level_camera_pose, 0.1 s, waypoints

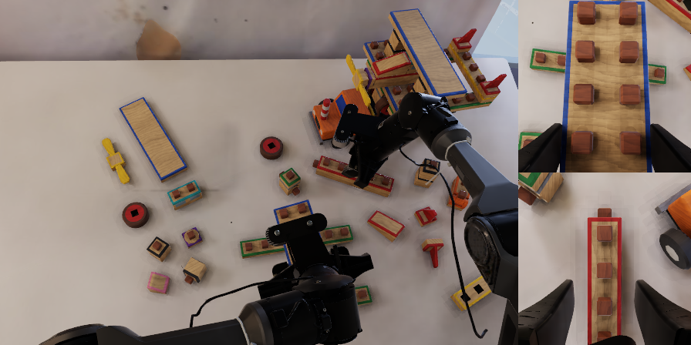R 187 778 449, -33 94 12, 36 1 93, 45. L 79 683 205, 1 88 48, 96 -14 23, 63. Camera 845, 0 88 48, 100 0 0
R547694362467594512536501593045 L520671301501588548596486523063

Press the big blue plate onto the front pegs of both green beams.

R547694362467594513536500593047 L510681281493587548598498517023
